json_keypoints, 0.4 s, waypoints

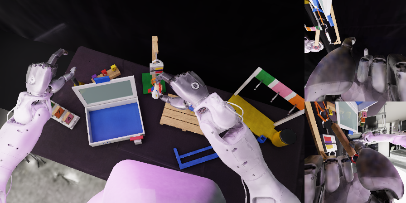R 471 91 336, 12 75 -65, -80 -31 -51, 17, tips -48 -81 193, -46 -107 194, -27 -77 97, -7 -80 91, 11 -88 81. L 484 431 311, 87 -35 -34, 48 49 73, 49, tips -53 66 196, -52 124 196, -27 77 97, -6 80 92, 12 87 83. Camera 179 28 1032, 32 10 -94, 28 -96 0
{"right": {"points": [456.1, 1.5, 414.9, 485.9, 96.7, 345.7, 456.1, 85.2, 326.9], "thumb": [-47.6, -80.8, 193.4], "index": [-45.5, -106.9, 194.2], "middle": [-27.1, -77.3, 96.5], "ring": [-6.6, -80.0, 91.1], "little": [11.0, -88.0, 80.9]}, "left": {"points": [379.3, 472.8, 351.6, 500.6, 447.7, 336.1, 467.5, 413.7, 285.9], "thumb": [-53.1, 66.2, 195.8], "index": [-52.0, 124.4, 196.3], "middle": [-27.3, 77.1, 97.1], "ring": [-6.4, 80.2, 92.2], "little": [12.0, 87.3, 83.1]}}

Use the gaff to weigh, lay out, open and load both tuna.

{"right": {"points": [454.9, 1.7, 440.1, 478.6, 94.2, 366.6, 462.4, 88.1, 356.5], "thumb": [-47.6, -80.4, 193.5], "index": [-45.4, -106.7, 194.1]}, "left": {"points": [379.3, 472.7, 351.6, 500.9, 448.0, 336.4, 467.3, 413.4, 285.5], "thumb": [-53.2, 66.4, 195.8], "index": [-51.8, 123.8, 196.2]}}
